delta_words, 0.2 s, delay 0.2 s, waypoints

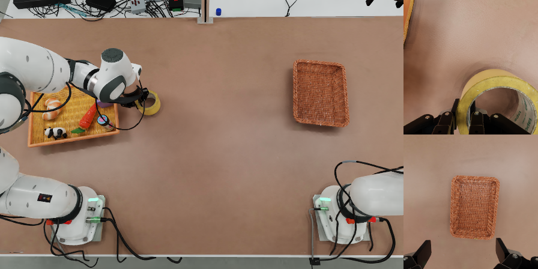R 539 555 614, -6 100 -2, 100 6 -5, 89. L -300 996 504, -1 100 -2, 86 1 51, 19. Camera 1042, -1 94 34, 100 1 0

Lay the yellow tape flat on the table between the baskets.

L down 8 away 2 tipaway 1 ccw 1 close 18
